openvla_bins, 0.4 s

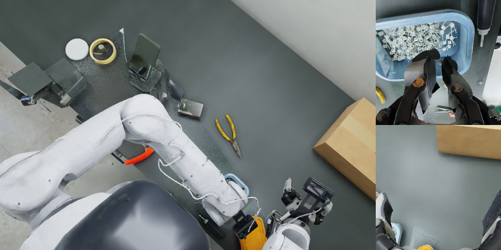R 343 188 1079, 45 -53 72, 82 56 -11, 120. L 96 252 1218, 0 21 98, -78 61 -13, 4. Camera 1308, 0 -21 -98

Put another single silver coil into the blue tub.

128 128 128 128 128 128 255 130 132 148 127 127 127 0
